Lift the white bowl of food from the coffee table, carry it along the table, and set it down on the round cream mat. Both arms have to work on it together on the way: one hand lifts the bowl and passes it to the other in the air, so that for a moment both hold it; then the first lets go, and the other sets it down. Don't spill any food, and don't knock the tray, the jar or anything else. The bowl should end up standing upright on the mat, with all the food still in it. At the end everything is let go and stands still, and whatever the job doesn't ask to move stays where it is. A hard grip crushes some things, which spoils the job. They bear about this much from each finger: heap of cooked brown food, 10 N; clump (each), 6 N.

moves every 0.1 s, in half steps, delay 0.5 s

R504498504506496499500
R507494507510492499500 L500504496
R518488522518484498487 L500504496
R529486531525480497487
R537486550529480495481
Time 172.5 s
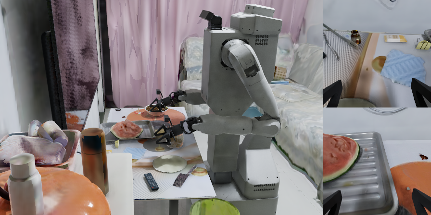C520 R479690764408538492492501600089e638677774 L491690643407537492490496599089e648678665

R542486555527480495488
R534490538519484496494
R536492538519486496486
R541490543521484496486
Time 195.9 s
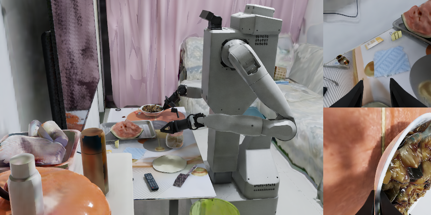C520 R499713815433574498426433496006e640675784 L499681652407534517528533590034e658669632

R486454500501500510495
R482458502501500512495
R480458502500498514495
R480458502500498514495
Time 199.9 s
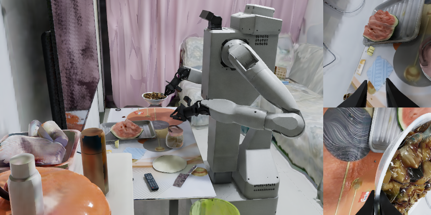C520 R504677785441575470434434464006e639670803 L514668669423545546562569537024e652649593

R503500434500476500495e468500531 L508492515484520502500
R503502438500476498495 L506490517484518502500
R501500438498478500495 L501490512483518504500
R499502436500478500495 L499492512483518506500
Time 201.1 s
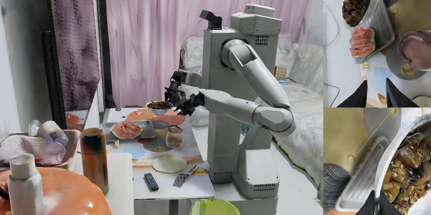C520 R507677744463576446458434437006e621673812 L520664678441560555564575487024e632639575

R502504468 L491504505484518502500
R503504470498496496495 L486500502485516504500
R505502470 L486500502489512505500
R503502476 L489502505491510505500
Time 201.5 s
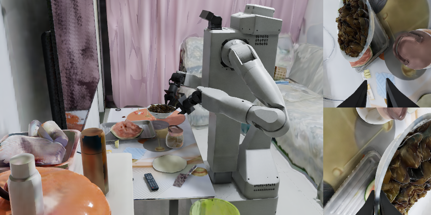C520 R507677732468576443466435432006e613676812 L521665681448565556559574469024e624639573

R502504480 L491502505492510503500
R504504480 L492502503492508501500
R504506484 L490500501496506502500
R504504484 L492502501496506504500
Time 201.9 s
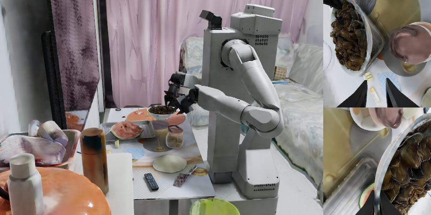C520 R508677726470576442468435431006e609678809 L520666681454570554554571454024e618640572

R504504482 L494504501494506501500
R504504482 L496504502494504501500
R503504488 L492498501
R503504494 L496500500
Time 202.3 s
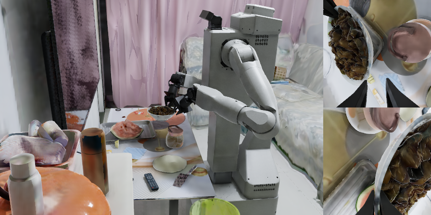C520 R508677723471576442469435431006e608679807 L519667682457573553550568447024e615642573

R502506496
R502504496
R502504496
R502504496
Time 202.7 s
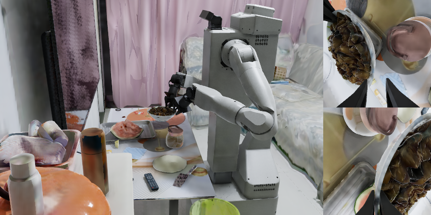C520 R508677721471576442469435431006e608679806 L519667683457574552548567443024e613643574

R502502496
hold
hold
hold
hold
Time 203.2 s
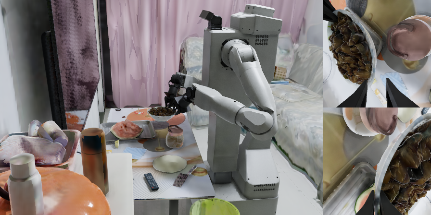C520 R508677721471576442468435431006e608680805 L518667683457574552547567443024e613643574

hold
L493504505
L487508511498502502500
L482510514496500504500
L482510516
L484512514
L487514511
L489516509498500500494
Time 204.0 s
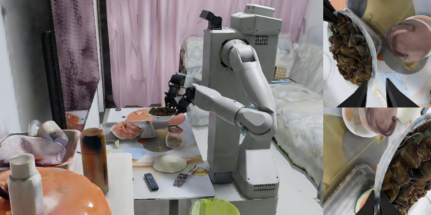C520 R508677720471576442467435431006e608680805 L518668683458575551547567442024e612644575

L491516511498500500494
L489514511500500500493
L489512509
L491514507
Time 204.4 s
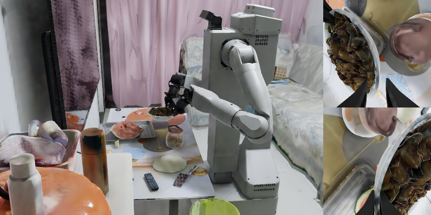C520 R508677720471576442467435431006e608680805 L515671686457575550546566441024e610650579

L493512507
L495510507
L495506506
L494504503
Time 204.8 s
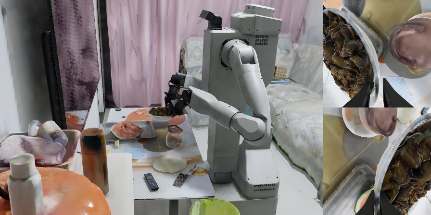C520 R508677720471576442467435431006e608680805 L513674688457575550546566441015e608653581

L496504504
L498502502
R502498498 L498500502500500500485
R502498496 L500500500500500500485
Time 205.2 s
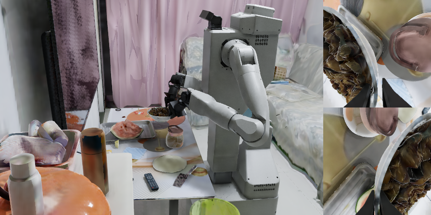C520 R508678721471576442467435431006e608680805 L512677689457576550546565440014e608655583

L498500500502500502494
L498500500502500502494
L498498502502498502495
R500500498 L498494502
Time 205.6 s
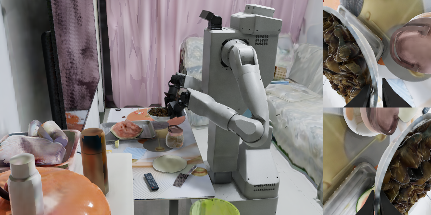C520 R508678721471576442467435431006e608680805 L512677689457576549546565440010e607656584

R502504498 L496492500
R502506498 L496494500
R502508500 L498494500
R502506500 L498494500
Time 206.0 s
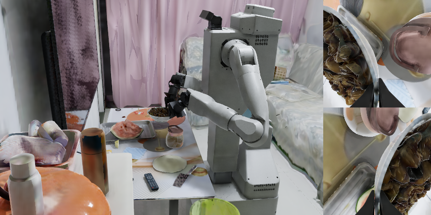C520 R508678721471576442467435431006e608680805 L511678690457576550546565440006e607656584

R502504500 L498494502
L498494502
R500504502 L498494502
L498494502
L498494502
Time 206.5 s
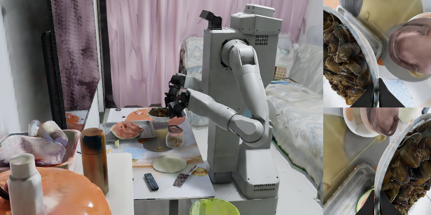C520 R508678721471576442467435432006e609680805 L512678689458576549547565440006e607656584

L498496500
L498496500
L498496502
hold
L498496502
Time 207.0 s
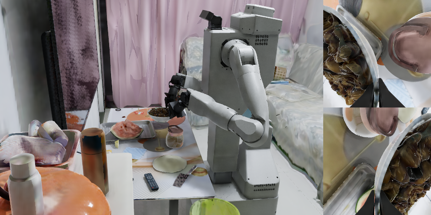C520 R508678720471576441467435432006e609679805 L512678689457576549547565440006e607656584

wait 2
R500502502500500500514
R500502502500500500507
R502504502
R503516508508500497500 L501494506
R501514508506500499500 L501494506
R499510508 L501494506
R497508508 L500494504
R499502510 L500494504
R502496514 L500496504
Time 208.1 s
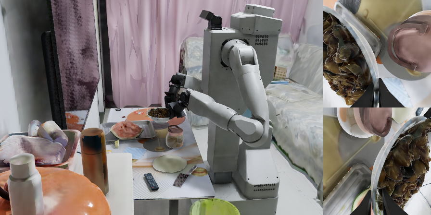C520 R508676719470573439468432434014e609679805 L511678688457577548549564440006e607656584

R508486519
R509476523
R514464534502500500507 L503500490
R518458540502500498507 L504502480
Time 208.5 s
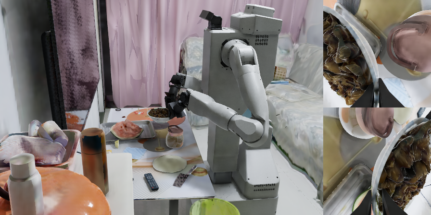C520 R509677719471574439469433433013e609679805 L511678689457577548548564440006e607656584

R521454547502500500519 L509502459498496500495
R521456547504502500516 L511502441498494500495
R520468538504502498519e498474552 L516504429498490498495
R515476528502500498512e492476549 L523508422498488498495
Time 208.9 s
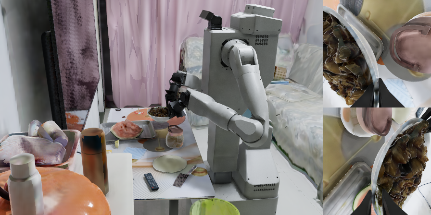C520 R510672722471574439469432433014e609679807 L511678689457576549547565441006e608655584

R509484525504500498506 L522510426498488498495
R504496517 L526510429498488498495
R503502506 L526510427498488496495
R502504504e498488520 L527510421498486498495
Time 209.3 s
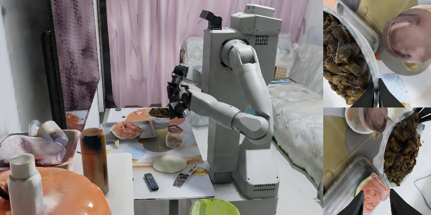C520 R513662730470573439469432434036e609676814 L512677682456575549548566442006e612648578

R502504504e495486524 L521510436496490498495e507384453
R502504504 L524510430496488498495e484342444
L527508421498484498495e518368464
L530508409498482498495e594450505
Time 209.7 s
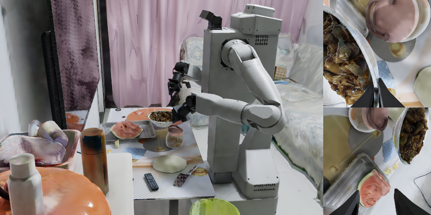C520 R514659734470574440469433433044e608672820 L516677668452575545553566447006e619632568

L523500406496482500495e625504530
L523504384498474502495e686550565
Re496492516 L536518359498470498495e721570592
Re496492516 L543524366497472494495e714574597
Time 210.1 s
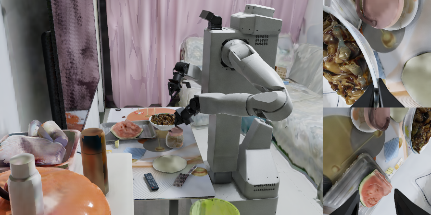C520 R515659734471575441468434432044e607671822 L519677659450575543557566451006e621615561

L550530341495466493495e732576617
L546530346495468493495e716576617
L542530360493472493495e694574617
L545532372493474493495e670572616
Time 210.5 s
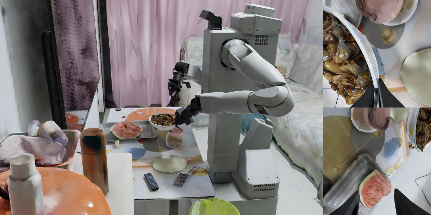C520 R515659734470575440468433433044e607671823 L518676657448574542557567453006e623611560

L546548374495474493495e657570621
L544564376495472493495e643568623
L542576376497472494495e627568623
L536570397497476494495e600566614
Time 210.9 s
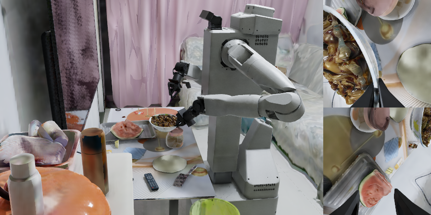C520 R515659734470575441468434432044e607670824 L520676650446573541559568457006e637620567

L531582419499480494495e580568612
L525592440500482496495e559568603
L519584460502486496495e540562589
L509576475502490498495e520554571
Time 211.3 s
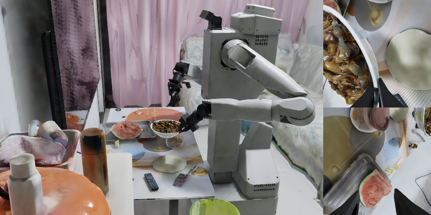C520 R515659734470575441468434432044e607670824 L523680638443574535563567461006e654628579

L499558490504494500495
L492528499
Re497494510 L492518499e497526528
Re497494510 L492522497e500532536
